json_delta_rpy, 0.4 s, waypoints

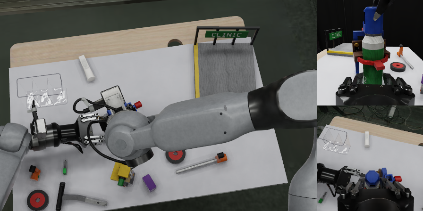R 500 91 193, 48 13 -87, 29 -96 1, 33. L 503 90 63, 7 -96 -25, -100 -8 0, 44. Camera 107 29 1270, 35 -5 -94, -14 -99 0

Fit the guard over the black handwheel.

{"right": {"position": {"x": 2.4, "y": 0.5, "z": -0.5}, "rotation": {"roll": 0.4, "pitch": 0.2, "yaw": -8.9}, "grip": 0.00}, "left": {"position": {"x": 1.2, "y": 0.8, "z": 0.2}, "rotation": {"roll": 0.0, "pitch": 0.0, "yaw": 0.2}, "grip": 0.45}}
